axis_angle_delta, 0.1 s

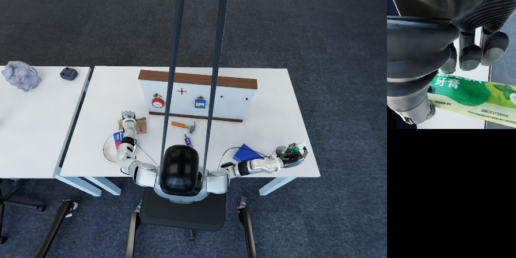R 210 -495 253, 84 -25 47, -33 -94 10, 28, tips -40 73 130, -38 114 129, -32 75 77, -47 78 73, -57 81 60. L 381 350 45, 13 5 -99, 95 28 14, 37, tips 12 72 133, 10 122 131, 14 81 76, 29 84 75, 42 84 66. Camera -196 -47 1057, 48 3 -88, 9 -100 2

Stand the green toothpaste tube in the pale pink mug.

right position: 0.1 -0.2 0.2; rotation: -0.23 -0.95 -0.21 2.1; gripper: 0.0; thumb: 0.0 -0.1 0.0; index: 0.0 0.1 0.0
left position: 0.2 0.6 0.7; rotation: 0.45 -0.61 0.65 1.3; gripper: 3.5; thumb: 0.0 0.0 0.0; index: 0.0 0.0 0.0
